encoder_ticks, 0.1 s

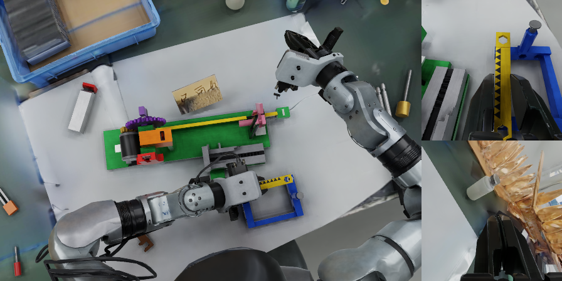R joints -42 -72 28 -5 21 17 12, 407 -225 169, 90 23 -36, 43 -49 76, 0. L joints -83 39 -102 -16 -65 5 -1, 170 -106 48, -6 -85 -52, -100 7 1, 16. Camera 155 4 824, 17 -5 -98, -30 -95 0
1570,1223,2362,1993,2281,2245,2185,0,1100,2494,884,1866,1308,2104,2032,16

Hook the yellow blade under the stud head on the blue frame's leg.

1570,1223,2362,1993,2281,2245,2185,0,1111,2493,885,1878,1324,2087,2026,0
